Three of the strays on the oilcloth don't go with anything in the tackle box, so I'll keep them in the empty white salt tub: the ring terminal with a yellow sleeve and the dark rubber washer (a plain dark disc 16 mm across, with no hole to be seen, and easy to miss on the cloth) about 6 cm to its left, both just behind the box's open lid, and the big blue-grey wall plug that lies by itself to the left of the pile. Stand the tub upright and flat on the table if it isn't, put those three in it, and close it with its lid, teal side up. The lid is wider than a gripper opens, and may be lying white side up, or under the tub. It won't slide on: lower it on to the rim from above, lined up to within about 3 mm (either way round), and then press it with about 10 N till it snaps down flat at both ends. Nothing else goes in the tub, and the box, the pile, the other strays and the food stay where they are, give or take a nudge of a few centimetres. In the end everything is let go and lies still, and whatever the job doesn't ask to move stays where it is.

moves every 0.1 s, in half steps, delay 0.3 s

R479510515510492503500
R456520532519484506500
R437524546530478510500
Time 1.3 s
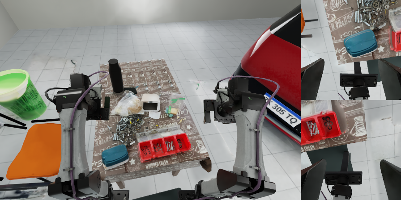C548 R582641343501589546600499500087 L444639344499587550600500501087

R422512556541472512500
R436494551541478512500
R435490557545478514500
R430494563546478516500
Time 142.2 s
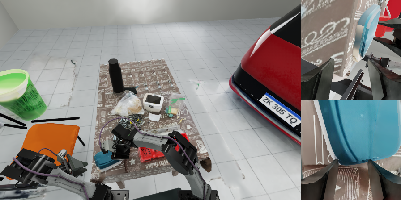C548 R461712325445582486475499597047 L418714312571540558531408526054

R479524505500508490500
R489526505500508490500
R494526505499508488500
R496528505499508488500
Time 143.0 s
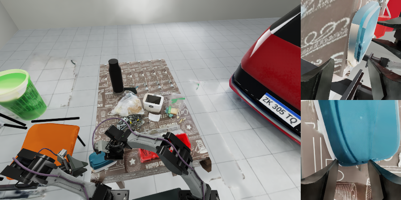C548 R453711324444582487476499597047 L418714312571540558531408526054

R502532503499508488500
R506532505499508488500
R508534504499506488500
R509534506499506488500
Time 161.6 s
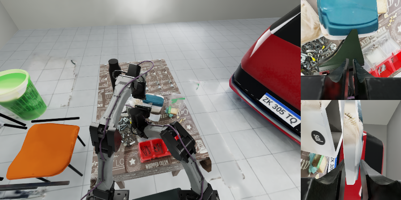C548 R508680401522514597504401513022 L499656394538576553592475470007

R500500507500502493490 L521482566532498514500
R502500506498502494490 L516480563531498512500
R504498505 L516482563530496510500
R502496503 L518482559529498509500
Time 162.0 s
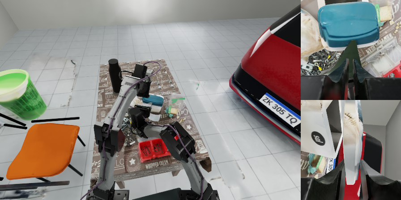C548 R507681402522514597502401513022 L503656398534573559593486465007

L518482556527498507500
R503502498 L517480557527496507493
R503504498 L520480558527496507493
R503502498 L518480556526496506500
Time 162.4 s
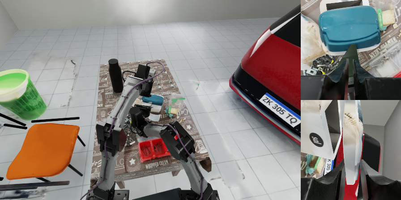C548 R507680402522513597501401513022 L505656400532572562592492463007

R502502499 L513480552524496505500
L508480549521496502500
L506478545521494502500
L505480541520494500500
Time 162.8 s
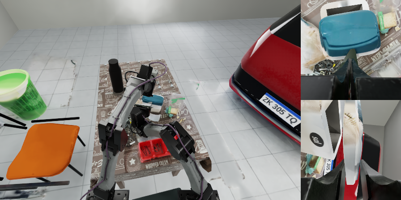C548 R507680402522514597500401514022 L507656402530571564592496461000

L505482541520494500500
L507482537517496500500
L507488530512496499500
L506490518509498499500
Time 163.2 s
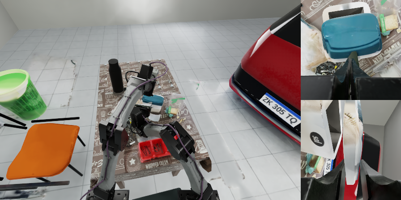C548 R508680402523514596500401514022 L506655404529569567593498462000

L503492508
L501494502
hold
L498502494
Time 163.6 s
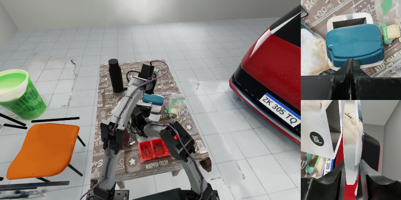C548 R508680402523514596500401514022 L507654408528564571593500463000

L498502494
L498502494
L498498494
L498496494
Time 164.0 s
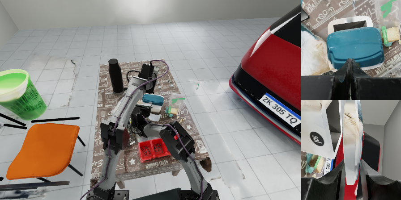C548 R508680402523514596500401514022 L507654408528564571593500463000

L498496494
L499494496
L499490496
L500486497
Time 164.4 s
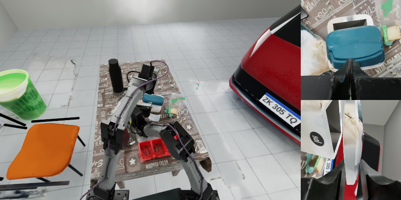C548 R508680402523514596500401514022 L507655408528565571593500463000

L500486497
R502504513 L500486497
R505508531503500500490 L500486497
R506510542 L500488497
R509506546 L499488498
R501498536504496502490 L499488498
